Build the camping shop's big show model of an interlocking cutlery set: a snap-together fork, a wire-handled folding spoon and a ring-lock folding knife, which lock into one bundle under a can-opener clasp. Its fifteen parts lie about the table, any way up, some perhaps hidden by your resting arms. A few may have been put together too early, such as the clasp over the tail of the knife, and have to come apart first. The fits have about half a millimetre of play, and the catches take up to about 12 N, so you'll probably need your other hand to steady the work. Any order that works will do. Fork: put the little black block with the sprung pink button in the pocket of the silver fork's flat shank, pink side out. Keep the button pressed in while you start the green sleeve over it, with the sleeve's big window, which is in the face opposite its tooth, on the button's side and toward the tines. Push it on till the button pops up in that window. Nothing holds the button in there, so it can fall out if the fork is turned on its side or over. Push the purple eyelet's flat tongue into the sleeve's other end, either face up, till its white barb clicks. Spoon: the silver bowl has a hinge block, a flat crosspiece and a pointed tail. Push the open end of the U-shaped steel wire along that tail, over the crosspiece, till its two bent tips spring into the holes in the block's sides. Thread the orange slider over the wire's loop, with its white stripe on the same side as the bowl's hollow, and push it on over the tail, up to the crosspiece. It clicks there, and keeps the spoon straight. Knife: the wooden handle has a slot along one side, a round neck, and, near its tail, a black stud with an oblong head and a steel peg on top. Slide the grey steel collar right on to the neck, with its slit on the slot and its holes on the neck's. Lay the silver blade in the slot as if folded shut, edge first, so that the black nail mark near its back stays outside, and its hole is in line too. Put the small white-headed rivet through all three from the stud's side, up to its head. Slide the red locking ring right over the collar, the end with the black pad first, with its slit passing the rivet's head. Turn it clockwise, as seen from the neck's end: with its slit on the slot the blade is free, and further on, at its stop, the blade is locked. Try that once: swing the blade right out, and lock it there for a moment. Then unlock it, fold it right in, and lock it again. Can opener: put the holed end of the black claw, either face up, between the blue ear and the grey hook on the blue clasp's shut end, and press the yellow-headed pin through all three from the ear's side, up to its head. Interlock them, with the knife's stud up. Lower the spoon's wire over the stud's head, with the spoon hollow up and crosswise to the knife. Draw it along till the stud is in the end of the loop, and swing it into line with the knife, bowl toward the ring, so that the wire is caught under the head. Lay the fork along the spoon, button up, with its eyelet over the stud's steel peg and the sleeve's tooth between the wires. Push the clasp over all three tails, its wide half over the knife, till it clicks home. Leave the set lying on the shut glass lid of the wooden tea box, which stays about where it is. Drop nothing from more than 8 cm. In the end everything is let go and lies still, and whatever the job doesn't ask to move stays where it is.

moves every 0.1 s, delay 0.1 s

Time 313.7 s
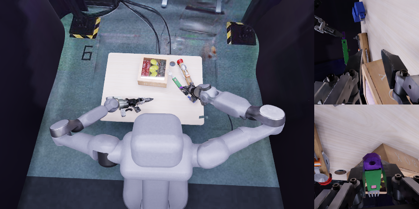C572 R548813381459578546419491442025e634704292 L494817359591533524465594505027e373747284

R531493526499509496490 L494498499
R530496525499509496490e500502500 L494498500
R530499526500509496490e499504503 L494498500
R528501524499508496490 L494498500
R517501514499505497490 L496499500
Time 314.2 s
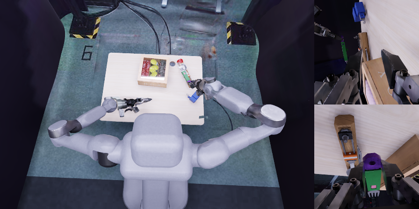C572 R563811392471582550410495456025e633704293 L492817359591533524465594505027e371745283

R510508510500504498490 L497499500
R508515507499504498490 L497498500
R509518506499504498490 L496498500
R508515505499503498490 L497499501
R507513503499503498490 L497499501
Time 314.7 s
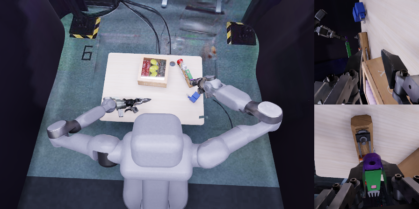C572 R569816397478583551407498462025e632705296 L490816358591533524465594505027e371744282

R504508502 L498499501
R501507501 L497500501
R501507501 L498499501
R501508500 L497499501
R500508499 L497499501
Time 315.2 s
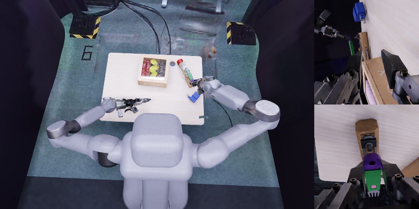C572 R570820398480584551406499465025e630707299 L490816358591533524465594505027e371744282

R500507499 L497499501
R500505499 L498499501
R500504500 L498499501e499495503
R500504500 Le499495503
R500503500
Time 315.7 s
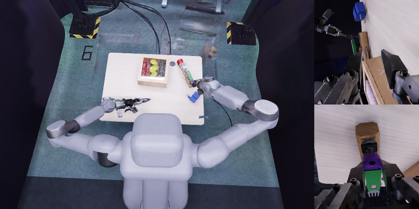C572 R570823397480584551406499465025e630707299 L489816358591533524465594505027e370743282

hold
hold
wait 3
R500501501500498500490
R499501502501497500490
R501501502
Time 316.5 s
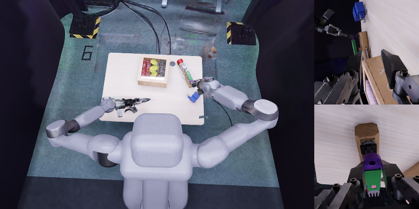C572 R570823398479584551407499462025e630708300 L489816358591533524465594505027e370742282

R500502500
R500503500
R500504500
R501505500
R500506500
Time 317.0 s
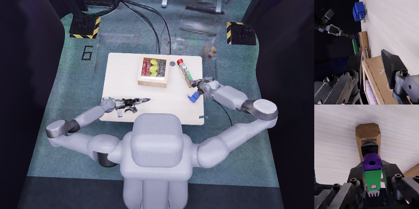C572 R570825398479583551407500462025e629708300 L489816358591533524465594505027e370742282

R500505500
R500504500
R500503500
R500503500
hold
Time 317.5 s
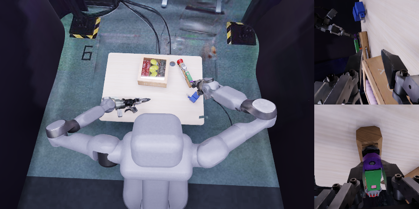C572 R570827398479583551407500462025e629709301 L489816358591533524465594505027e370742282

hold
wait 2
R499500500500500500540
R500500500500500500540
R500500500500500500540
R500500500500500500540
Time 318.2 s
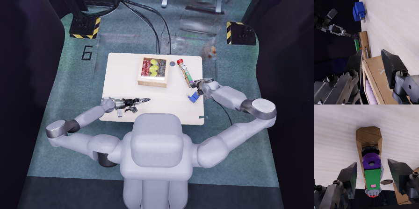C572 R570827398479583551407500462054e629709301 L489816358591533524465594505027e370742282

R500500500500500500527
R500500500499500500516
R500500500499500500505
hold
hold
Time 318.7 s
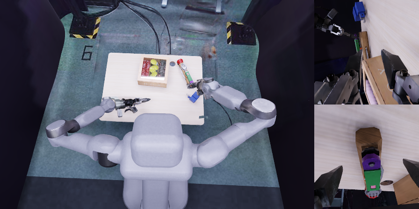C572 R570827398479584550408499462087e629709301 L489816358591533524465594505027e370742282

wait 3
R503491494 L492501497494495499500
R505482489500501501500 L483502494487491498500
R509480483499503508500 L479504490485490498500
R511483479498505514500 L481502490485490498500
R518490476498507516500 L481503490485490498500
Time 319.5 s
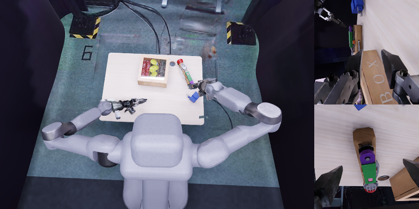C572 R572820392471582549407489465087e634707292 L481816357588536531469593481027e367737277

R517495475498507516500 L481503490485491498500
R518500473497507515500 L481504489484491498500
R518503472496507515500 L481503490485490498500
R518505473496507516500 L481503490485490498500
R519507473497507515500 L481504489485490498500
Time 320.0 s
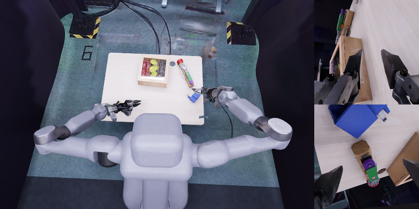C572 R577818381455574551411463475087e639708275 L471817354584541536477586454027e364729272

R520510473497507515500 L481504490485491498500
R519511472496507515500 L481504490484491498500
R519513472496507515500 L481504491485490498500
R518514472496507515500 L481504491485490498500
R515520473496507514500 L481505490484490498500
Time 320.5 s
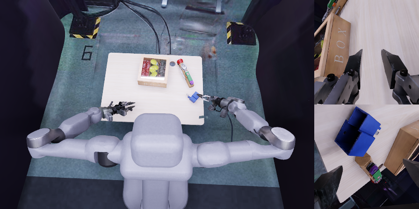C572 R583821368441560554424437486087e641710266 L461819350578549538492569428027e362721267

R512524475496507514500 L480504491485490498500
R507519483481516521500 L481504491485490498500
R504512490467525527500 L481505491485490498500
R501503497465527529500e501504494 L481506492485491498500
R499502497465527529500e501504493 L480506492485491498500
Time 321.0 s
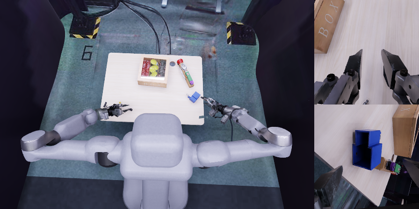C572 R586827361436551557464414537087e641712267 L450822346573558537511543410027e361714263

R501502497464528529500 L479507494486490498500
R500502496464527529500 L478508494485489498500
R499501496464527529500 L479510494485490498500
R499501496463528530500 L480510495485490499500
R498501496463529531500 L484514498486490499500
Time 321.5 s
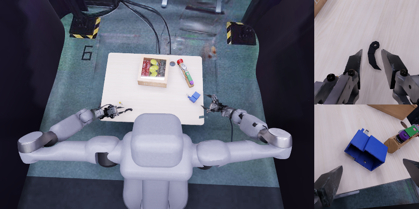C572 R586826361437552557529447580087e641713266 L441826343569565533528519406027e361711262

R498501496465527530500 L490514500488491499500
R497501495474520522500 L495511502491494499500
R495504498487509511500 L500507504495497499500
R494506500496502504500 L503506506498498499500
R494507500 L504505504499499500500
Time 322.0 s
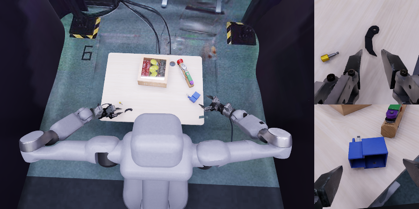C572 R584825362437551558566497575087e641713267 L437832342566569529539502408027e361713263

R495507499499500502500e499507503 L503504504498499500500
R496506500e499508502 L504504504
R496507500499500501500 L504504505499499499500
R496506500499500501500 L503504504499498500500
R496505500499500502500 L502503503
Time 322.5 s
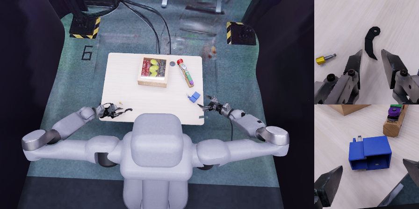C572 R582828363435550558566500575087e640715269 L439834344565570529542499409027e361716265

R498503499 L503501501
R499503498 L502500501
R500502498
R500501497
R499501497
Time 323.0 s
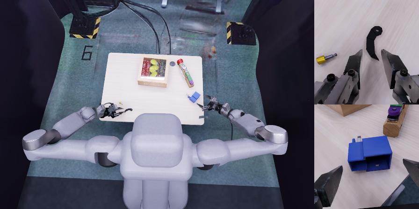C572 R582829363435550558567500575087e640716271 L439835344565570529542499409027e361716265

R500501497
R500501497
R500501497
R500501497
R500501497
R499501498
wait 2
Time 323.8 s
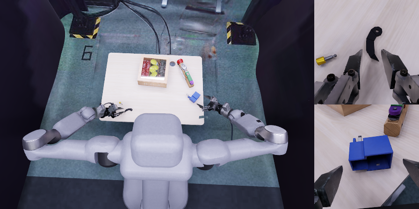C572 R582829363435550557566501575087e640716271 L439835344565570529542499409027e361717265

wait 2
R497503502 L505505503
R493505505 L509509506
R491507507 L511511506
R492507507 L509512506
R492508508 L507509504
R491508508 L504506502
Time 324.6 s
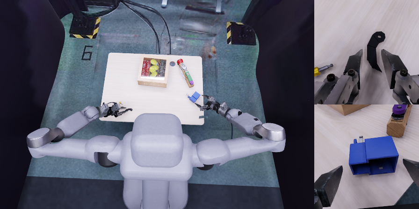C572 R578832366435550557566501575087e639718274 L445839347565570529542499409027e362722268

R492507507 L501505501
R494505506 L501504500
R496504506 L501504499
R496504505e499506500 L501503499
R497504505e499507499 L500503499
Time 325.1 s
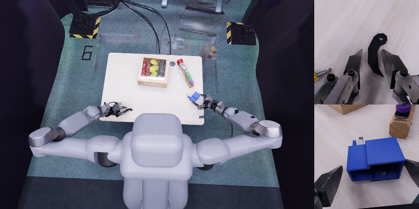C572 R574834368434550557566501575087e638720278 L445840348565570529542499409027e362724269

R497503505 L500503499
R497502504 L500502499
R498502503 L500502498
R499502504 L499501498
R499501503 L499501498
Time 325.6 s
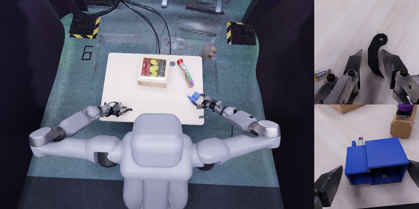C572 R573836369434550557566501575087e638723278 L446841348565570529542499409027e362724269

R500500503 L499501498
L499501498
L499501498
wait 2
R500500501500500499460 L500501499499500500473
R500500500500500499460 L500501499499500500473
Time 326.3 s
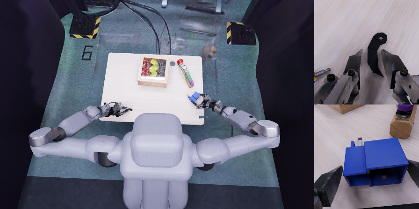C572 R573836370435550557566501575083e637723279 L445841347565570529542499409023e362724269

R499498501500500500460 L500500501500500500482
R501499501500500500460 L500500501500500500488
R501499501500500500460 L500500501500500500488
R500498500500500500460 L500500501500500500488
R500498500
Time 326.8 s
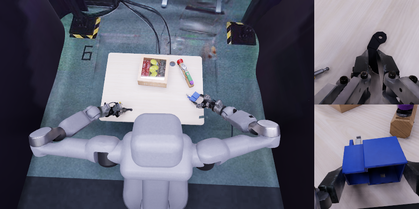C572 R573836370435551557566501575074e638722278 L445841347565571528542498409013e362724269

hold
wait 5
R500487500 L500493500
R500474500 L500485500
R494467500494501507490 L502475502
R487467498488501512490 L504469504
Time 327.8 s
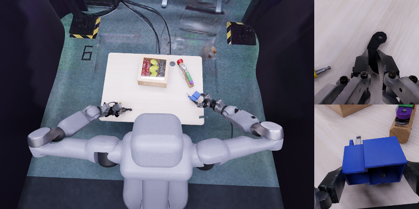C572 R572828369433551555567507574074e639719275 L445837347564571528542498409013e362722268

R480473497487501513490 L510466508501501498490
R476478496487502513490 L515465512
R472484491486501513490 L520467515501501498490
R470486491487501513490 L522469517
R468489491487501513490 L525472518501502498490
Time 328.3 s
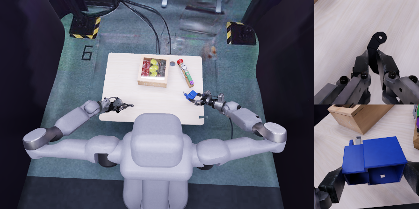C572 R562818366424546546564537567074e639717274 L450824351566570527541497409013e361718267

R467491490486501512490 L527472518501502497490
R468493489485500512490e497511505 L528474519
R467493489486500513490e497513506 L528476519501501498490
R468495490486501514490 L530477518502502498490
R468497488485501513490 L529479518
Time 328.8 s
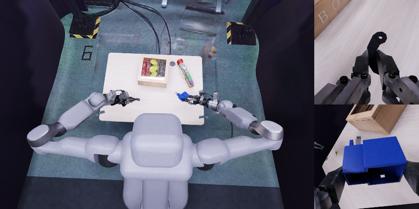C572 R545813362414536537551569551074e638722278 L465812360568568526539496408013e363725274

R468498488485501512490 L531480517501501498490e507523516
R467497488486501513490 L533481517e509525517
R467498487486501513490 L533485514501501498490
R467499487485501513490 L534486513501502498490
R468499488485501513490 L535490510
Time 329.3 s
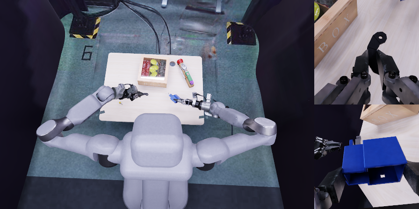C572 R531811358409525532535588531074e635727283 L479805366570567525537495407013e367734281

R470500489486500512490e492520507 L532493508501501498490
R480501492491500508490e494516502 L522496502
R484500494493501507490 L514501498
R484500494492501507490 L512505495
R483500493492500507490 L514505491
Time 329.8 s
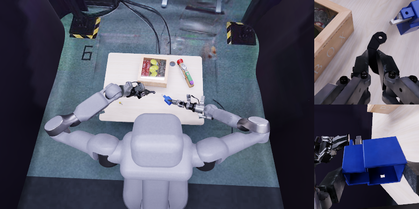C572 R520811355406515530519597513074e632734286 L491804368571565525536495407013e371740288

R486500495494500505490 L511504492e501498506
R492501497497500503490 L507502495e500495505
R493501497497500503490 L504501496
R493501498496500503490 L503501497
R492500497497500503490 L504501496
